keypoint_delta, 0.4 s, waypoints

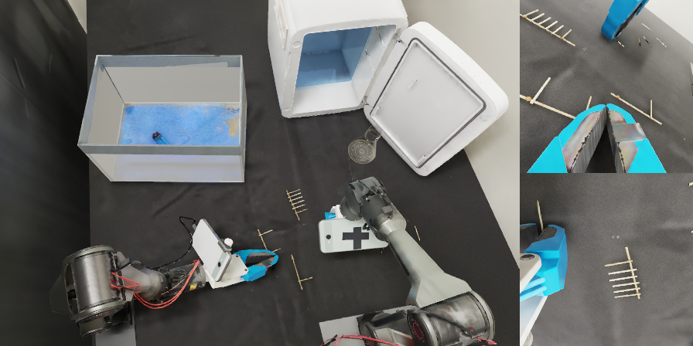R 223 956 226, 0 100 1, -100 0 -5, 13. L 45 949 126, 84 46 28, 50 -46 -74, 0. Camera 968, 1 93 36, 100 -1 0

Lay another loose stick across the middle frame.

R501503501487501497513501498 L500500500500500500500500500
